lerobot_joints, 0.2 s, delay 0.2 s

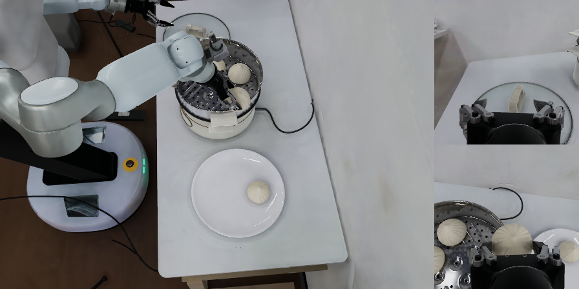R joints 47 49 -93 94 139 -26 40, 623 -174 259, 51 8 -86, 17 -99 0, 74. L joints 94 -79 -47 -111 -7 13 15, 430 338 113, 91 -2 -41, -7 -99 -11, 90. Camera 511 -785 1190, 4 45 -89, 100 -9 0
{"right_j1.pos": 46.7, "right_j2.pos": 49.1, "right_j3.pos": -92.7, "right_j4.pos": 94.3, "right_j5.pos": 138.8, "right_j6.pos": -26.0, "right_j7.pos": 40.2, "right_grip.pos": 83, "left_j1.pos": 94.4, "left_j2.pos": -78.7, "left_j3.pos": -47.1, "left_j4.pos": -111.4, "left_j5.pos": -6.7, "left_j6.pos": 13.2, "left_j7.pos": 14.5, "left_grip.pos": 100}

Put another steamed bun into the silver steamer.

{"right_j1.pos": 39.2, "right_j2.pos": 60.5, "right_j3.pos": -89.9, "right_j4.pos": 90.3, "right_j5.pos": 140.7, "right_j6.pos": -19.0, "right_j7.pos": 44.5, "right_grip.pos": 79, "left_j1.pos": 94.4, "left_j2.pos": -78.7, "left_j3.pos": -47.1, "left_j4.pos": -111.4, "left_j5.pos": -6.7, "left_j6.pos": 13.2, "left_j7.pos": 14.5, "left_grip.pos": 100}
